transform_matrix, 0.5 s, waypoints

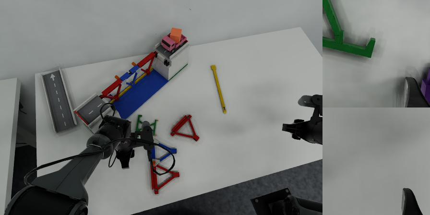R 205 -396 125, 38 -18 -91, -41 -91 0, 30. L 304 116 13, -1 0 -100, -99 13 1, 28. Camera 98 54 740, 41 -11 -90, -26 -97 0
right matrix: 0.828 -0.414 0.378 0.205 -0.374 -0.910 -0.176 -0.396 0.418 0.005 -0.909 0.125; gripper: 0.030
left matrix: -0.125 -0.992 -0.009 0.304 -0.992 0.125 0.004 0.116 -0.003 0.010 -1.000 0.013; gripper: 0.028

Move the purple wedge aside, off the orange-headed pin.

right matrix: 0.829 -0.413 0.378 0.205 -0.374 -0.911 -0.176 -0.396 0.417 0.005 -0.909 0.125
left matrix: -0.122 -0.993 -0.007 0.304 -0.993 0.122 0.003 0.117 -0.002 0.007 -1.000 0.010; gripper: 0.003
